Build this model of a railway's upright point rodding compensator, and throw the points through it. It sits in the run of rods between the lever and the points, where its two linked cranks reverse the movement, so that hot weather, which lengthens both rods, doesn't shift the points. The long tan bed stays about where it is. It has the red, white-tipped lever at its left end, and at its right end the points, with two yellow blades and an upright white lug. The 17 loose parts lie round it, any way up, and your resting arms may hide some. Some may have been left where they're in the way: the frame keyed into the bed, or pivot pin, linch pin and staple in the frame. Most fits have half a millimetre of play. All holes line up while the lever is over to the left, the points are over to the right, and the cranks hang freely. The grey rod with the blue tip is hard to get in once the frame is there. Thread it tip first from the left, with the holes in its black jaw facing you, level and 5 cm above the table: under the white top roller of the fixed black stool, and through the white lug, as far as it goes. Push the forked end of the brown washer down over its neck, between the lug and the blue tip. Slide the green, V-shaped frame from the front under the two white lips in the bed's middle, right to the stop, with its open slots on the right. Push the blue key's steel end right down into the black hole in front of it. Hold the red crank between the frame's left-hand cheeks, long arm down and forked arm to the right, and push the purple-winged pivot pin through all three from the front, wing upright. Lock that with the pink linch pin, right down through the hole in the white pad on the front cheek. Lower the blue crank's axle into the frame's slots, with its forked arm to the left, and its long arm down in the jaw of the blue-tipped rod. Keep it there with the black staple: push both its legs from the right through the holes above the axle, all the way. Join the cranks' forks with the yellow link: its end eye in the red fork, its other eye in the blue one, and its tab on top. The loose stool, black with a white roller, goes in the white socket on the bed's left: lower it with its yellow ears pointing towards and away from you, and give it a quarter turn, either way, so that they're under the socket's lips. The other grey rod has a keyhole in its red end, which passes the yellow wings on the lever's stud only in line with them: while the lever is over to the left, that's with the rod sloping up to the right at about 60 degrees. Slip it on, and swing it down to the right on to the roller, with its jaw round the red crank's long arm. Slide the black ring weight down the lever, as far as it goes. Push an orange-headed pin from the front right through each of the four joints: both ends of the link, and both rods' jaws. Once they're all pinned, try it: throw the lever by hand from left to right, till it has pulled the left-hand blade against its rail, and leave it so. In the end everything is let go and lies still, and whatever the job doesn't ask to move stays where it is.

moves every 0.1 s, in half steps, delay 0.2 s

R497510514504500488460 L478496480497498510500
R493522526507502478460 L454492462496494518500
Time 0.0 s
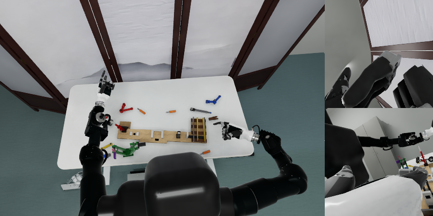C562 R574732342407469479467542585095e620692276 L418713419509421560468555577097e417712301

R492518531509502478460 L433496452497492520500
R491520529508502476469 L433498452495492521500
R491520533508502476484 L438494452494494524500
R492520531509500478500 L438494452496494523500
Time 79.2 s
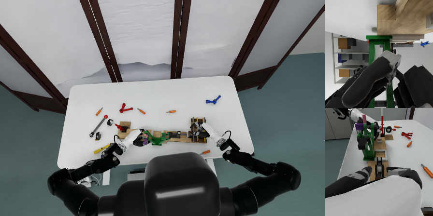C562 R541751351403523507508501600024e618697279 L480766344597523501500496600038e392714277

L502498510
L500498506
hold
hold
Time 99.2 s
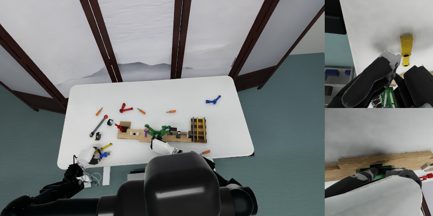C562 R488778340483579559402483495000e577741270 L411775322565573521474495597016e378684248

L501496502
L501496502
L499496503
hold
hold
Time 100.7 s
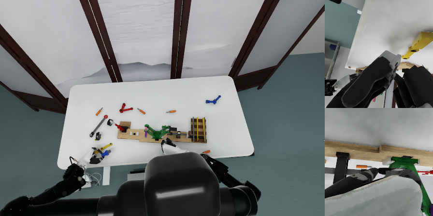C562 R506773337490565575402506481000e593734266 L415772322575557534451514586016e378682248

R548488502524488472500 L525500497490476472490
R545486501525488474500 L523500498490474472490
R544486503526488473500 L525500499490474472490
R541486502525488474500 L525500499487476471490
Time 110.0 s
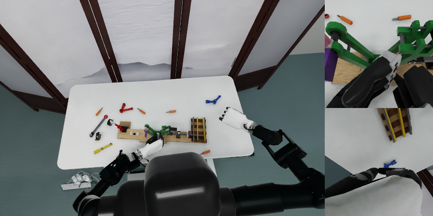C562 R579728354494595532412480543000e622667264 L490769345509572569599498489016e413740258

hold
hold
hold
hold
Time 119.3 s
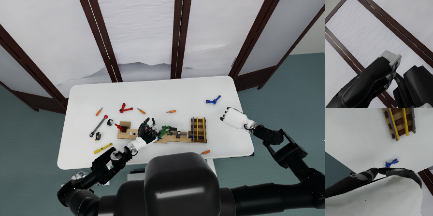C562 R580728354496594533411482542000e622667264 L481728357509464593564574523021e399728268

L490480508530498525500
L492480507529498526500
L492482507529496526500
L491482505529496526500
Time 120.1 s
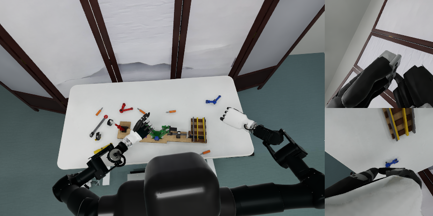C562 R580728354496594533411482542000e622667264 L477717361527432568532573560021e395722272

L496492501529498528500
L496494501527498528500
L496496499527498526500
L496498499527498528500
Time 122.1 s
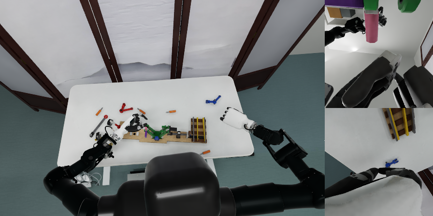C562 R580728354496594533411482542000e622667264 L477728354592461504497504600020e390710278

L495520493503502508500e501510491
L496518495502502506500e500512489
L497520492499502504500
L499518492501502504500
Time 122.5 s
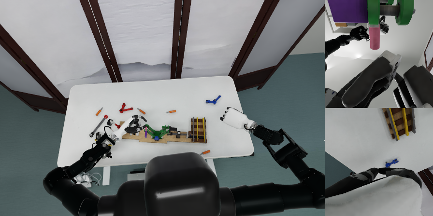C562 R580728354496594533411482542000e622667264 L476732353595468501499500600020e390710277

L497516492502502506500
L498516494500502506500
L499510496
L499506498
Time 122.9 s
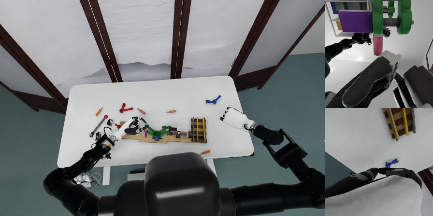C562 R580728354496594533411482542000e622667264 L475735352596471499501499600020e390710277

hold
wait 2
L501514497
L502524499
L504528499
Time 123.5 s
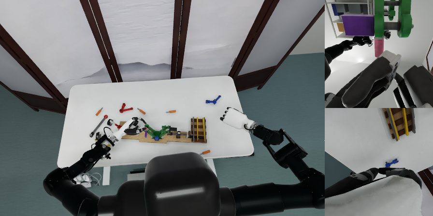C562 R580728354496594533411482542000e622667264 L475737352596473499501499600020e390711277

L503524497
L503520497
L503512497e507520491
L503512497e507522491
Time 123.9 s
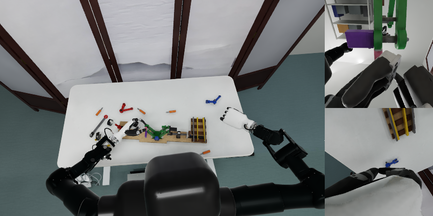C562 R580728354496594533411482542000e622667264 L475741352596473499501499600020e392713277

L501518497
L502518499
L504514499
L503510497
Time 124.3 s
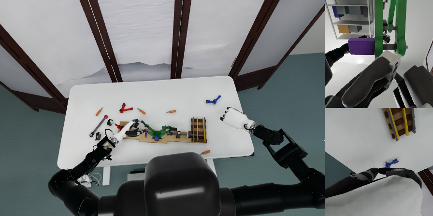C562 R580728354496594533411482542000e622667264 L475744352596473499501499600020e393716276

L503504497
L503502497
L503502497
L503502497
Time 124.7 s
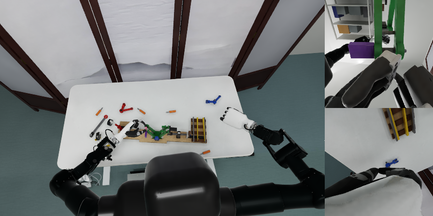C562 R580728354496594533411482542000e622667264 L475745352596473499501499600020e393716276

L503502497
hold
L502500499499502498483
L502500499499500498483
L499500503500500500495
L500500500500500500495
L498500501500500500495
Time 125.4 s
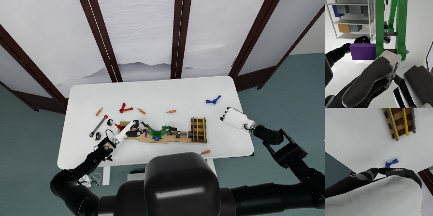C562 R580728354496594533411482542000e622667264 L475745351596472498501499600010e394717276

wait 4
L500496500
L500494500
L500490500
L499488503
L499490503
L499494503
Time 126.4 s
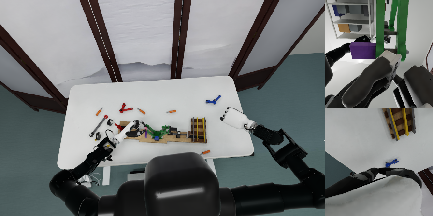C562 R580728354496594533411482542000e622667264 L475745351596472498502500600010e393716276

L499496503
L499496503
L499496503
L501496502
L500490500
L500482500
L500480500
L500480500
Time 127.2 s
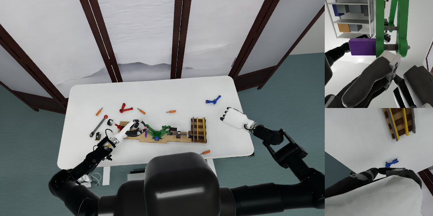C562 R580728354496594533411482542000e622667264 L475743351596472498501499600010e393715276

L498480501
L498480501
L500490500
Le502506493
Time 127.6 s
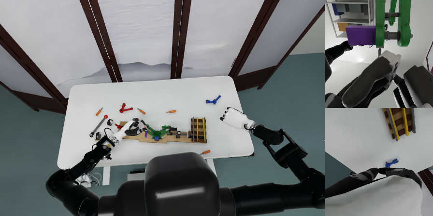C562 R580728354496594533411482542000e622667264 L475738351596472498501499600010e391714275

hold
L502504495
L503504497
L503502497
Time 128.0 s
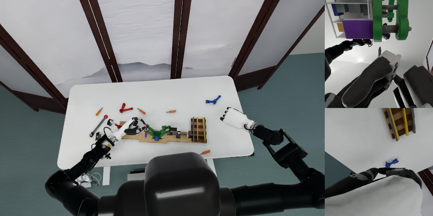C562 R580728354496594533411482542000e622667264 L475737352596472499501499600010e391713275

L501502497
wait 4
L495504498504504516495
L489506493509508531495
L478508491512508538495
L476514487512506538495
L475520484512506538495
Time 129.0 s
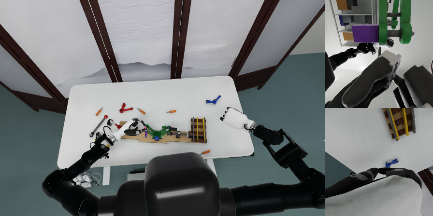C562 R580728354496594533411482542000e622667264 L474740349599490493507496600010e388709274

L474524482512508538495
L473526480512508538495
L473528478513506536495
L474530475513506536495
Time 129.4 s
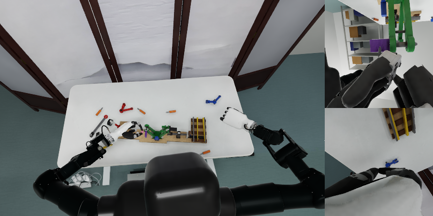C562 R580728354496594533411482542000e622667264 L471745345598515488514491599010e385702273

L473534474512508538495
L474532475512508538495
L474534475511506536495
L475536473511506536495
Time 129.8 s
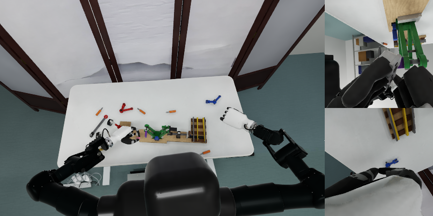C562 R580728354496594533411482542000e622667264 L466755338588546484524488596010e383697271

L475536473511508536495
L475534473511508536495
L475536473511508536495
L477536472511508536495
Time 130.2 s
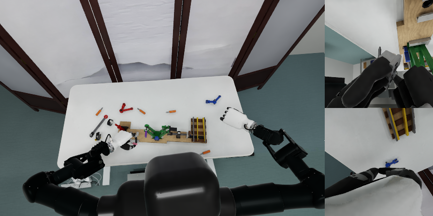C562 R580728354496594533411482542000e622667264 L462762332573566484531488594010e382694270

L476536475511508536495
L478534476509508535495
L481534477509508535495
L483530483511508534495
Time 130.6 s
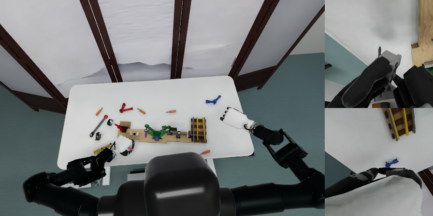C562 R580728354496594533411482542000e622667264 L456773326548587487541492591010e382694271

L486526486509508531495
L494516489505506519495
L500514494502502506495
L501518497e502524489
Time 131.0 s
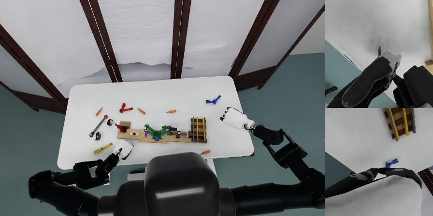C562 R580728354496594533411482542000e622667264 L452778323528595491546495588010e383697273

L499522498e502526487
L500522494
L499516498
L501512502
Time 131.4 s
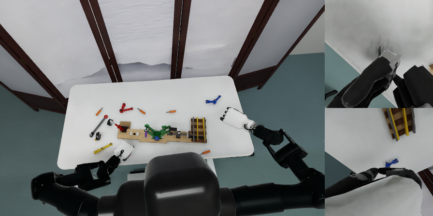C562 R580728354496594533411482542000e622667264 L452781323527596491547495588010e384701272

L500514500
L501514497e502520487
L501510497e501518485
L500508494
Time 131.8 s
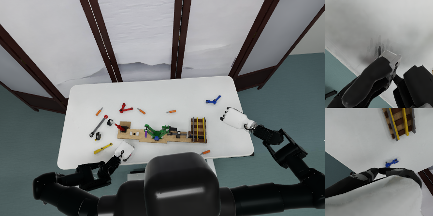C562 R580728354496594533411482542000e622667264 L452784323527596492547495588010e384702272

hold
hold
L500500500500500500521
L500500500500500500521
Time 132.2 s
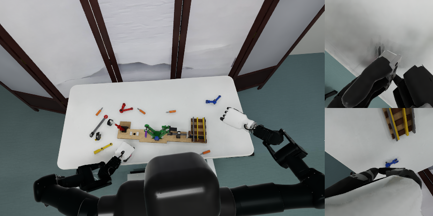C562 R580728354496594533411482542000e622667264 L453785323527596491547495588010e385704270

L500500500500500500510
L500500500500500500505
hold
hold
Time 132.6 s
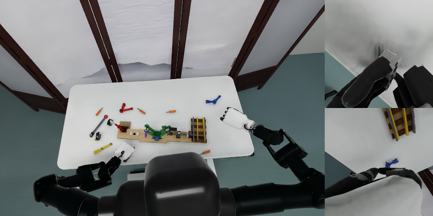C562 R580728354496594533411482542000e622667264 L453785323527596491547495588019e385704270

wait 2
L500490500
L500480500
L498458501
L497442503
L502446495495492487492e486476473
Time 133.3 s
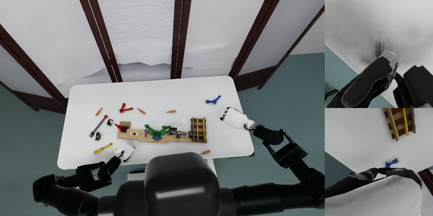C562 R580728354496594533411482542000e622667264 L453781322527596490547496588020e384702269

L507456485490484474492e484480463
L500482472482480475500
L494490479481478477500
L498492484481476477500
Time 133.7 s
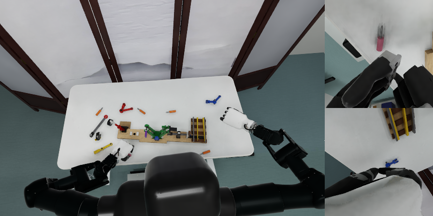C562 R580728354496594533411482542000e622667264 L455772320540591488540495592018e381699265

L500492483480476475500
L503490486482476475500
L502490489481476477500
L505490490481476477500
